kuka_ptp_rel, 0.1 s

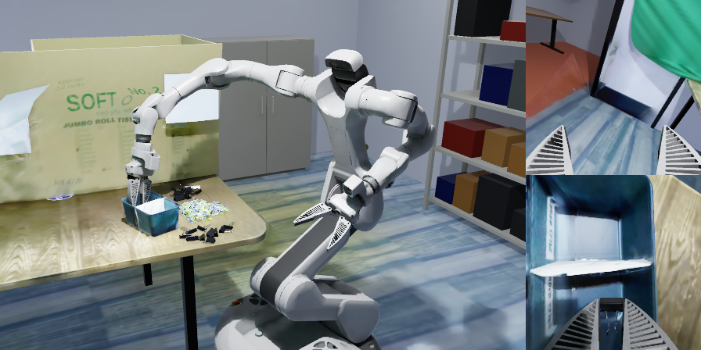R joints 42 -62 -141 -71 24 10 50, 452 -436 69, 24 14 -96, 96 11 25, 29. L joints 141 -18 -9 -167 -16 31 -11, 212 266 156, 93 2 -37, 14 -94 30, 119. Base. Camera 1108 1216 816, -56 -75 -34, -80 60 0

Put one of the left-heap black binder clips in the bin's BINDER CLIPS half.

R: PTP_REL {A1 -1.92, A2 1.00, A3 0.28, A4 1.25, A5 0.33, A6 0.40, A7 -0.81}
R: GRIP(12.6)
